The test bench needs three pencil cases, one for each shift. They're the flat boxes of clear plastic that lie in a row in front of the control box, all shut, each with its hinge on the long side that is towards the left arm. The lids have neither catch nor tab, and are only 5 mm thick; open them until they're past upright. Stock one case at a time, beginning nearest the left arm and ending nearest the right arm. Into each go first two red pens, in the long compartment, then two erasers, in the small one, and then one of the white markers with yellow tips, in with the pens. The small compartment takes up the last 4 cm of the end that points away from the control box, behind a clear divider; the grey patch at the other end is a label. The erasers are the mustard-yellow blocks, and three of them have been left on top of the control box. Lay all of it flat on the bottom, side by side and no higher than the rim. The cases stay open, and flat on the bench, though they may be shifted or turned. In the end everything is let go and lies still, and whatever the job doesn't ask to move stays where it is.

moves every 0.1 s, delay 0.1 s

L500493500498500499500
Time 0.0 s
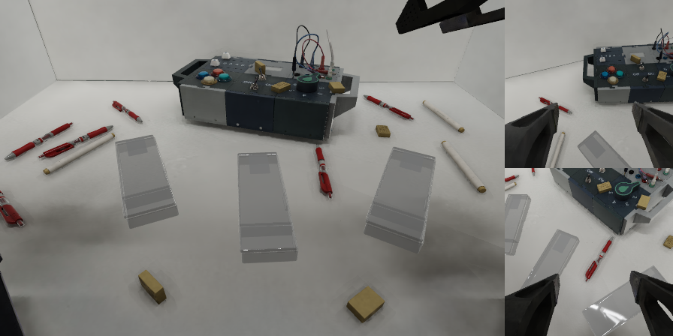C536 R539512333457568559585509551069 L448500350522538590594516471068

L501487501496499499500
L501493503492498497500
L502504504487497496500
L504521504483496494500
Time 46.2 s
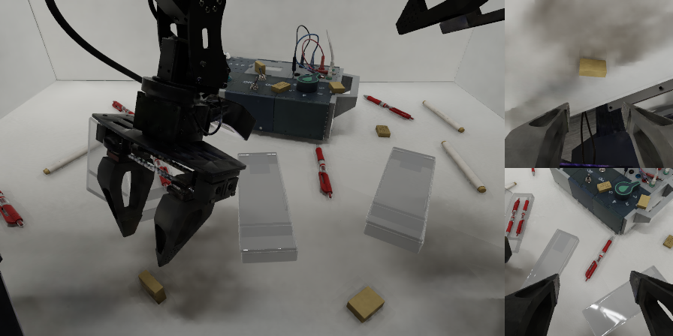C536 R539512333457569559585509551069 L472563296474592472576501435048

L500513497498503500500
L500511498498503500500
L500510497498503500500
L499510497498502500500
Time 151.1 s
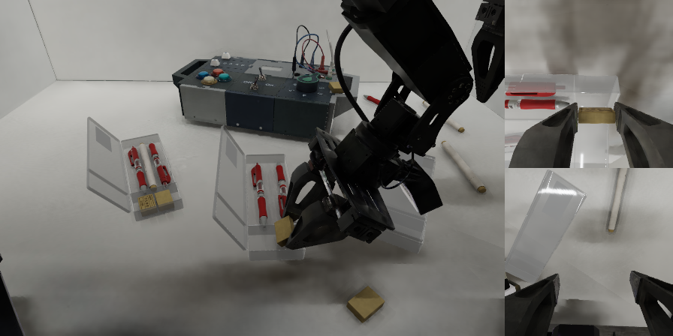C536 R578538343497600500600503506069 L507573312450586499500498400032

L500502501
hold
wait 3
L501500501500500500514
L500500501500500500507
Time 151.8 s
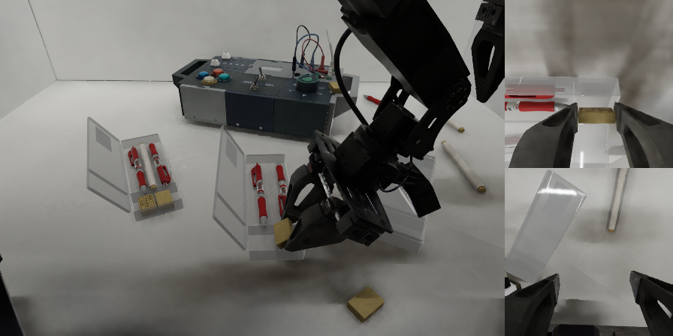C536 R578538343497600500600503506069 L507574313449586499500498400033

L500500501500500500506
hold
hold
hold
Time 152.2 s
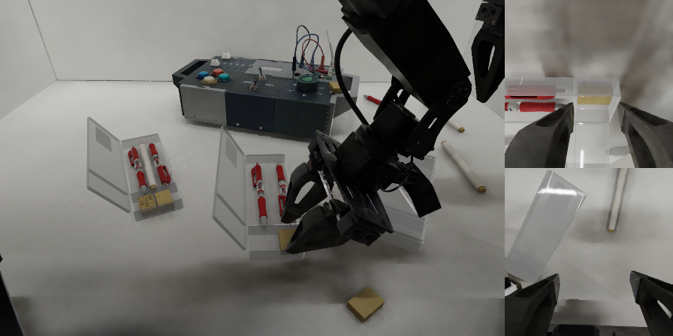C536 R578538343497600500600503506069 L507574313449586499500498400040

R497489503 L499488500
R495478508 L497477501
R486480519 L492465504501500496500
R478488528 L486459506501500493500
R474495532 L483460507500500492500
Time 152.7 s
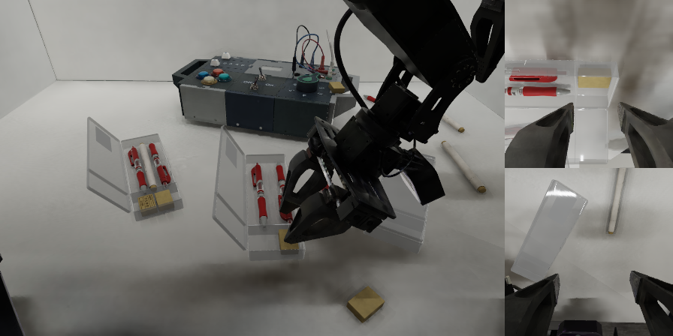C536 R576533347498600500600502504069 L506568313451587499499499400040

R473500533500497500462 L475468511500500492500
R473503533499498500462 L468475512500499492500
R473504534499498500475 L464479513500499491500
R479503525500498500494 L472485510500499493500
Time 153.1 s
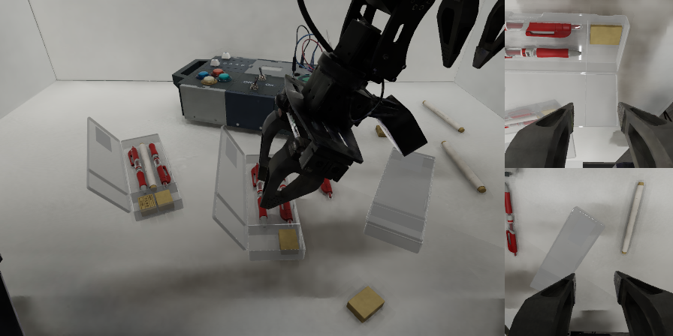C536 R567532359497600500600503505034 L498558316459591499499499400040

R479503525 L472487510501500494500
R476503529 L467489510501500494500
R473503533 L463489512500500492500
R478502525 L470492511500500494500
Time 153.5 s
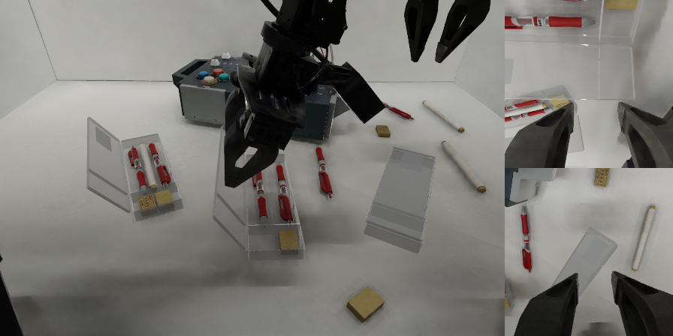C536 R559533370497600500600503505031 L487553320468595500499500400040

R478502525 L469493510500499495500
R476502529 L466492509500500494500
R472502533 L462491511500500493500
R478502525 L469494509500499494500
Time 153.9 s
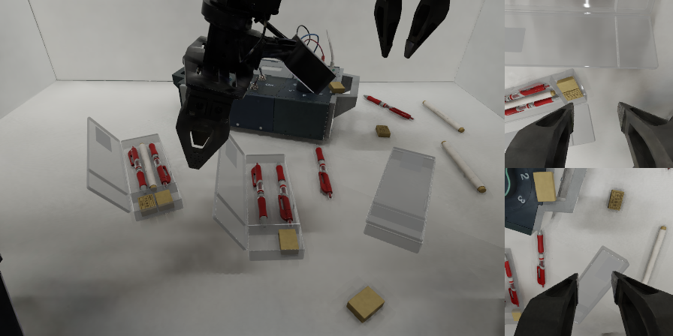C536 R552535380497600500600503505031 L477550325476597501499500400040

R478502524 L470495508500499495500
R476502528500498500500 L467494508499500494500
R472503533 L462492510499499493500
R477501524 L470495508499498495500
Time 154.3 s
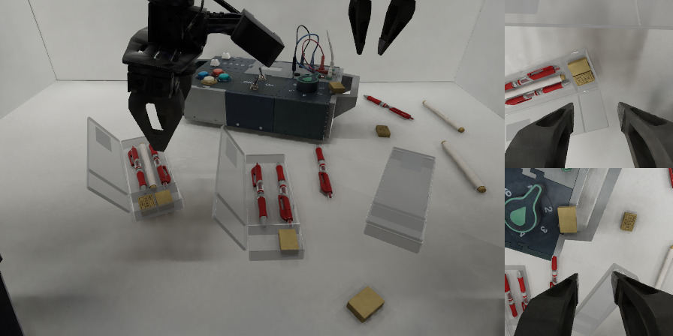C536 R546536388498600499600503506031 L469548329482598501498501400040

R482513517 L470496507499498494500
R485523514 L467495507499500493500
R486530514 L463494509500499493500
R487521511 L471497506499498495500
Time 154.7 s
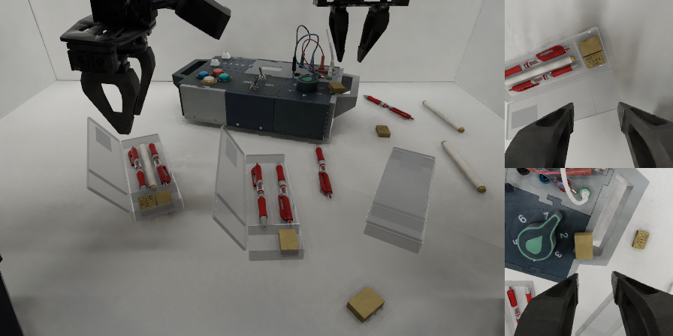C536 R541544395498600498600502506031 L457545333492600502498502400040

R490509506 L477498504499498496500
R493500503 L480499502498499496500
R494496502 L480499503499499496500
R494496501 L482500502499499496500
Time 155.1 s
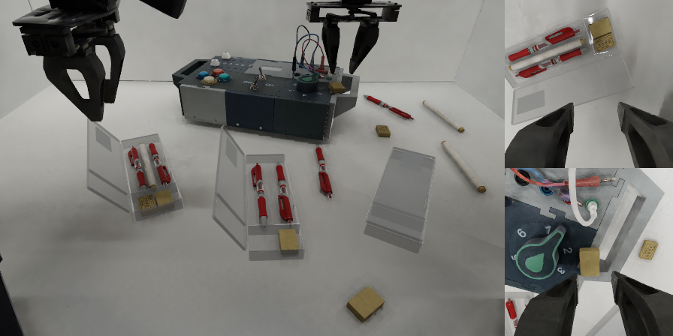C536 R540547397498600499600502506031 L450543336497600503498503400040

R495497500 L486501501499499497500
R498497500 L489501500498499498500
R499497501 L490502499
R500497500 L491501499498499498500
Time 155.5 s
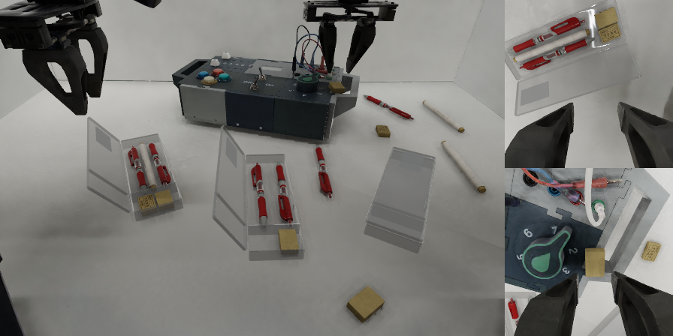C536 R539547397497600499600503507031 L446542337499600503498503400040

R500497500 L491501500
R500497500 L491501500499499498500
L494501500
L497502498
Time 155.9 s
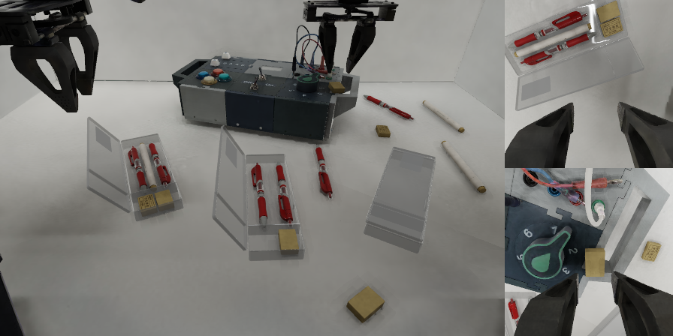C536 R539547397497600499600503507031 L443541338501600503499503400040

L499503498
L499503498
L499503498
L499503498
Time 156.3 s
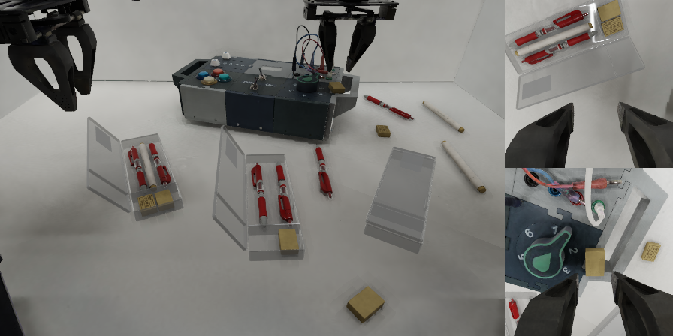C536 R539546397497600500600503507031 L443541338501600503499503400040

L499503498
L499503498
L499503498
L500502498
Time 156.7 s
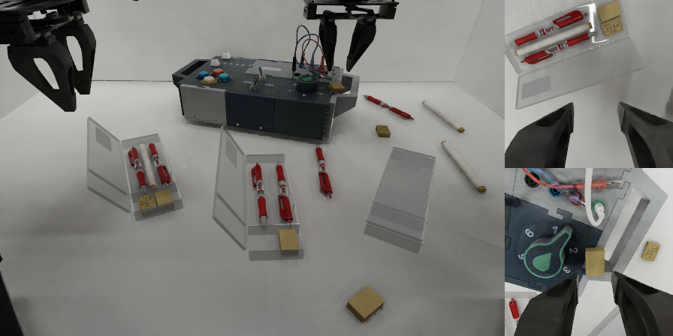C536 R539546397497600500600503507031 L443542338502600502499502400040

L499502498
hold
hold
hold
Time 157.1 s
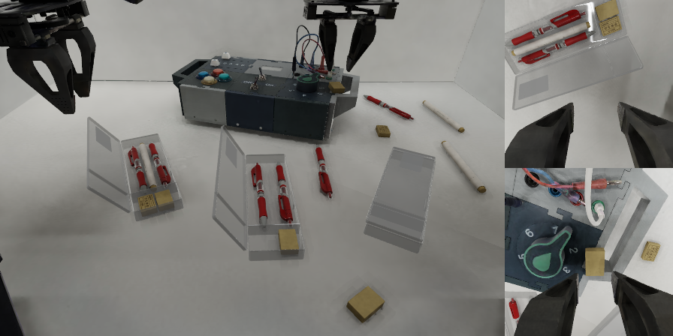C536 R539546397497600500600503507031 L443542338501600502499502400040

hold
R501504499
R502507499
R502510499
R502512500
R502512500
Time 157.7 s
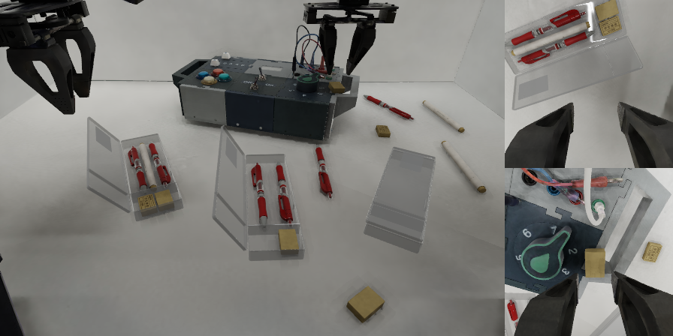C536 R539548396497600500600503507031 L443542338501600502499502400040

R502513500
R502514499
R502516498
R502517498
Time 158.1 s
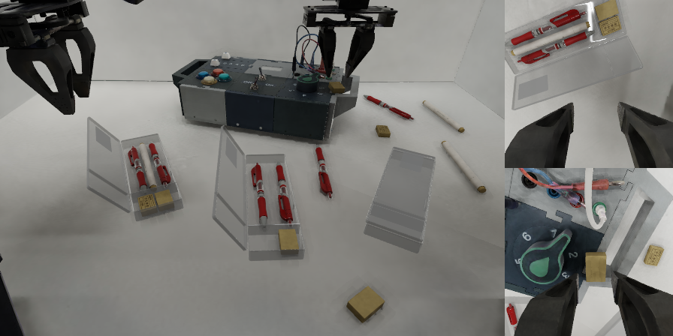C536 R538549397497600502600503507031 L443542338501600502499502400040

R502516498
R502514498
R503513498
R503512498
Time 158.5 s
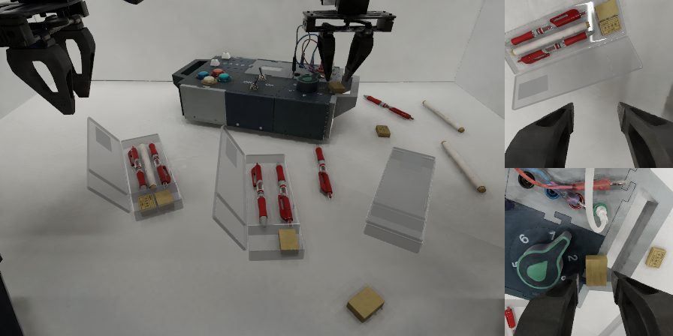C536 R538551397497600502600503507031 L443542338501600502499502400040

R503511498
R503511498
R503510498
R503508498
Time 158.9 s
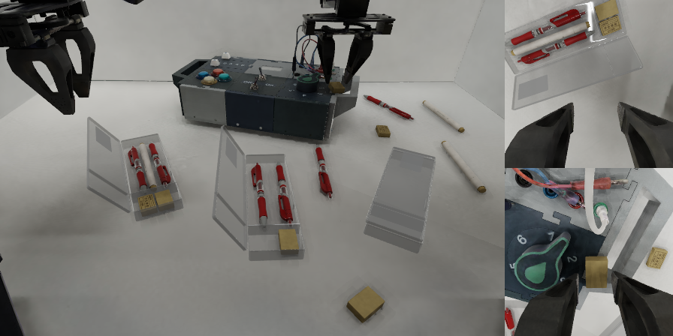C536 R538552397497600501600503507031 L443542338501600502499502400040

R501504499
R500502500
hold
hold
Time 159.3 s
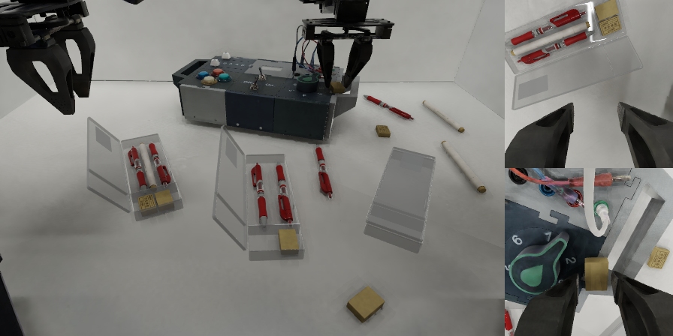C536 R539554396497600500600503507031 L443542338501600502499502400040

hold
hold
R500500500501500500468
R501499501501500500468
R500499500500500500479
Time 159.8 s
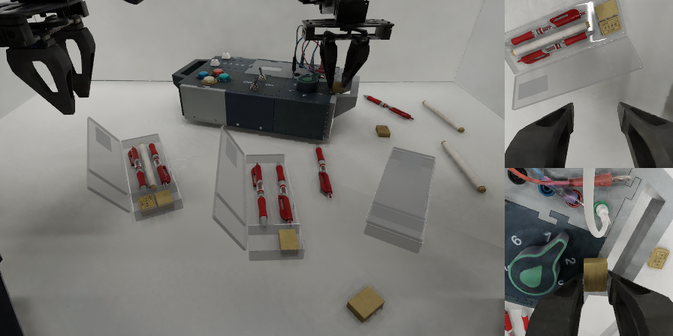C536 R539554396497600500600503507021 L443542338501600502499502400040

R500499500500500500479
R500499500500500500479
R500491500
R500483499
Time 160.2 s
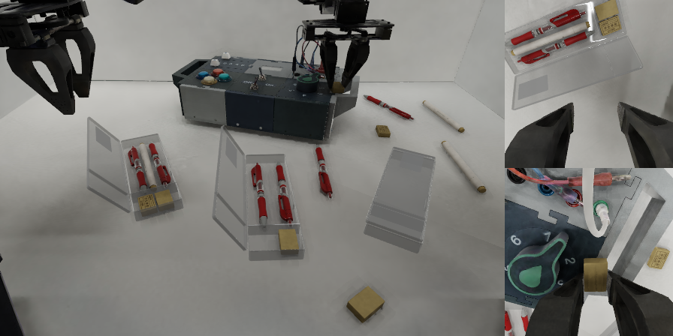C536 R539554396498600499600502507021 L443542338501600502499502400040

R496471491
R491459486
R485469475
R479486465501500500490
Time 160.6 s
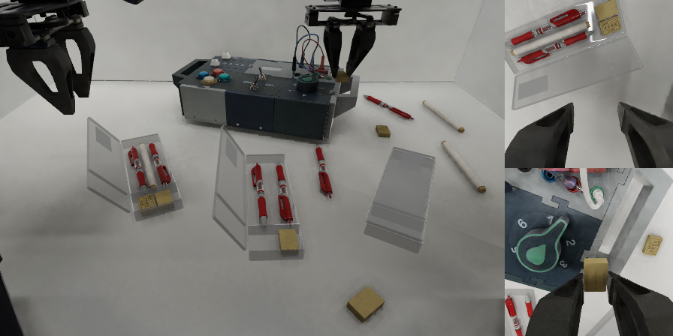C536 R538546391498600499600502506021 L443542338501600502499502400040

R477497461
R478501462
R479503462
R480506462
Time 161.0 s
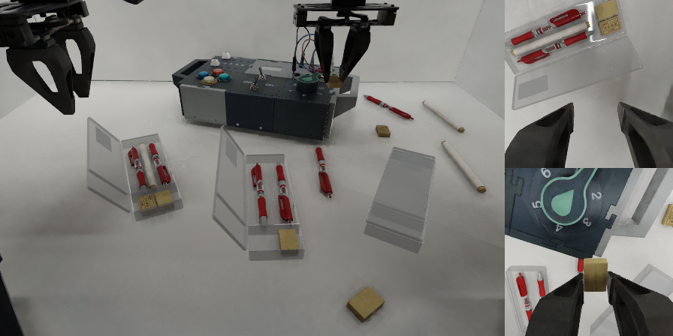C536 R532546380498600499600502506021 L443542338501600502499502400040

R479507462
R480507461501500500490
R480507461
R481507461
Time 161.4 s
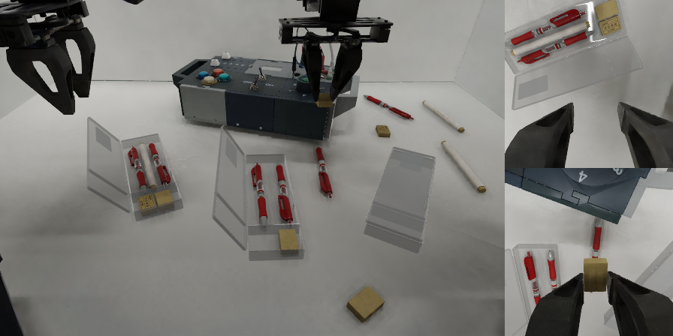C536 R524549365498600500600502505021 L443542338501600502499502400040

R481508462
R481508462
R481509461
R481509460
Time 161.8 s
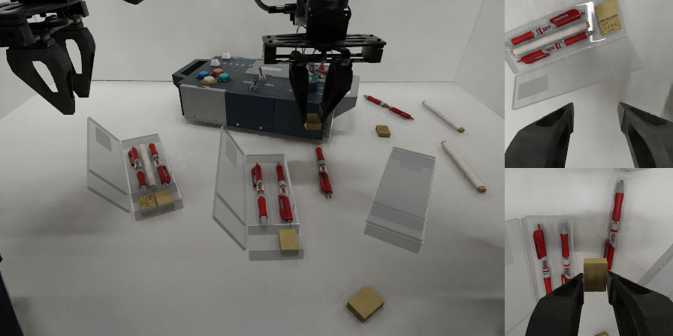C536 R519552354498600500600502505021 L443542338501600502499502400040

R482509461
R482509461500500500490
R483510461
R482510460
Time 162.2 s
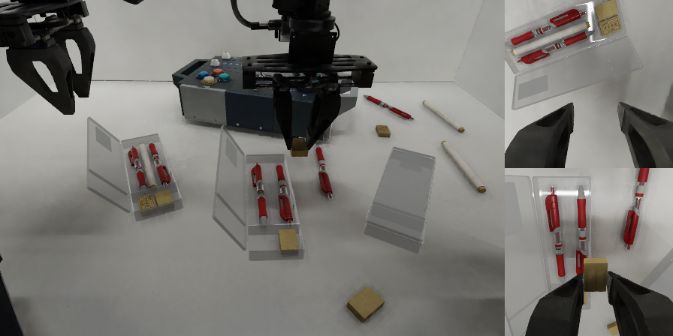C536 R512556339498600500600502504021 L443542338501600502499502400040

R482510460
R483511460
R485510464
R490509473
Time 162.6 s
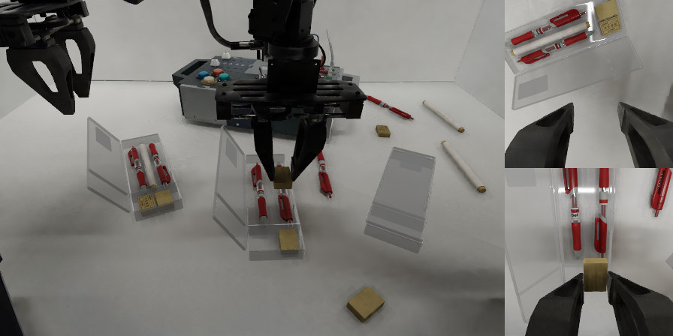C536 R505558327497600501600503504021 L443542338501600502499502400040

R495514482
R498519487
R500521489
R501519490
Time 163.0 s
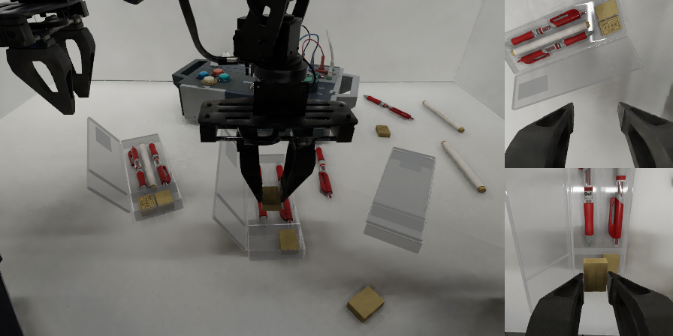C536 R502562322496600501600504504021 L443542338501600502499502400040

R501516491
R502514491
R502514491
R502514492
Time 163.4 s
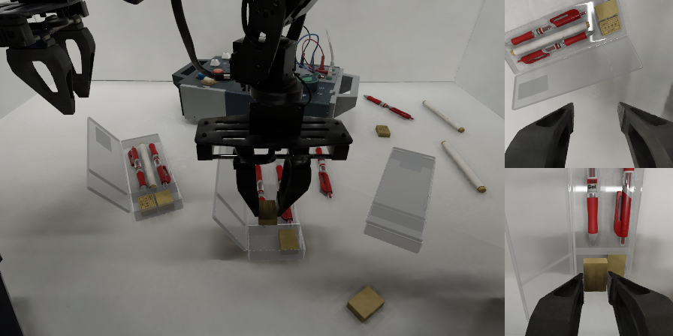C536 R502566321496600501600504504021 L443542338501600502499502400040

R502513492
R502511493
R503509494
R504507495
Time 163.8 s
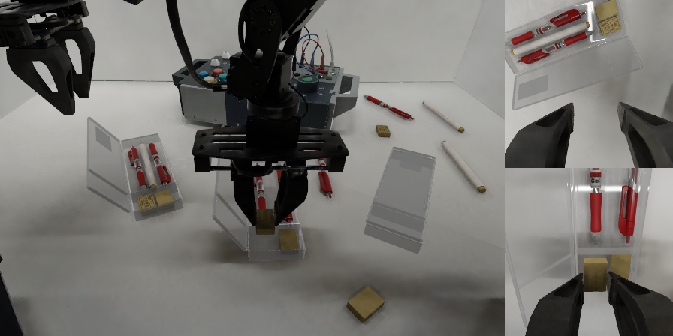C536 R501568320496600501600504504021 L443542338501600502499502400040

R505506495
R505506495
R504505495
R503504497
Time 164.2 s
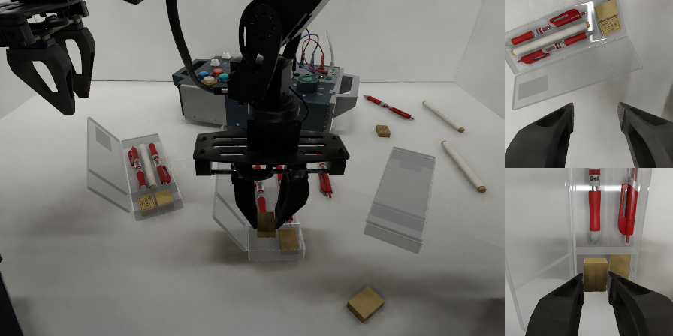C536 R501568319496600501600504504021 L443542338501600502499502400040

R502502498
R501501499
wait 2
R499502499500501499490
R497504499
